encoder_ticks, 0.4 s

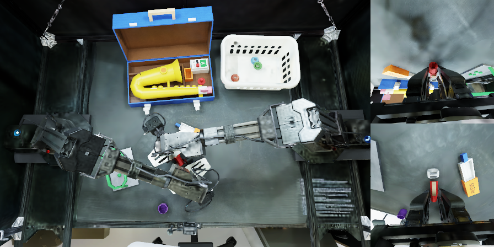R joints 5 40 -24 0 73 61, -58 54 41, 1 1 -100, 58 -81 0, 21. L joints -20 45 -24 15 92 32, -93 29 24, 38 27 -89, -58 82 0, 22. Camera -136 -5 860, 22 2 -98, -1 -100 -2
2105,2499,1775,2045,2877,2740,21,1823,2559,1778,2214,3094,2407,22

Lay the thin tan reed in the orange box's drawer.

2104,2499,1775,2045,2878,2739,15,1823,2559,1778,2214,3094,2407,0
